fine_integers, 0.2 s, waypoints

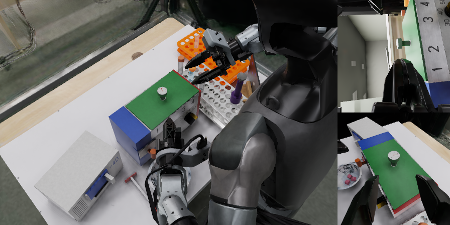R 248 -21 212, 39 80 -45, 89 -46 -5, 48. L 190 109 189, 75 -63 -17, -13 11 -99, 0. Camera -75 345 773, 41 -36 -84, -66 -75 0
24834,-2079,21164,-19589,-11493,-11639,4783,19031,10936,18910,-8622,18678,-15694,0

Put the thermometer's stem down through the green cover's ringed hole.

25035,-2537,23298,-18867,-11617,-12404,4844,19034,10924,18879,-8612,18791,-15713,0
